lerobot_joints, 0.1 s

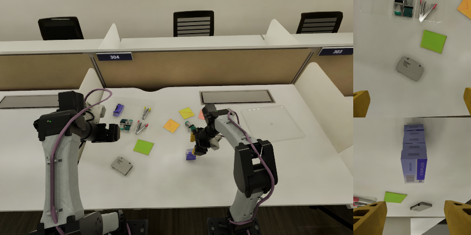R joints 11 104 79 -61 -29 100, 326 -85 123, -2 49 -87, -100 -4 0, 58. L joints 12 78 98 -83 7 10, 277 271 314, 45 -2 -89, 0 -100 3, 91. Camera -82 -7 858, 62 0 -78, -2 -100 -2
{"right_j1.pos": 11.0, "right_j2.pos": 103.7, "right_j3.pos": 79.2, "right_j4.pos": -60.9, "right_j5.pos": -29.1, "right_j6.pos": 99.7, "right_grip.pos": 61, "left_j1.pos": 12.1, "left_j2.pos": 77.8, "left_j3.pos": 97.5, "left_j4.pos": -83.5, "left_j5.pos": 6.7, "left_j6.pos": 10.2, "left_grip.pos": 96}

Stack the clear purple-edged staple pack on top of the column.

{"done": true}
